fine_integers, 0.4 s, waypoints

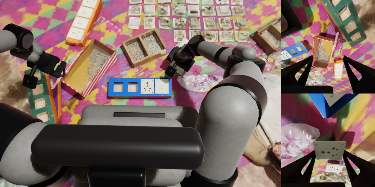R 436 -187 47, 3 -2 -100, 57 82 1, 75. L 314 347 240, 0 0 -100, 35 94 0, 89. Camera -10 -31 986, 30 3 -95, 2 -100 -3
43624,-18702,4658,9223,29656,-79,7471,31386,34677,24014,5586,30908,5,8873

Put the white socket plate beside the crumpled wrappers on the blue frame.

42030,-15227,12370,12132,28365,-418,6385,31394,34652,24018,5595,30902,-3,8999
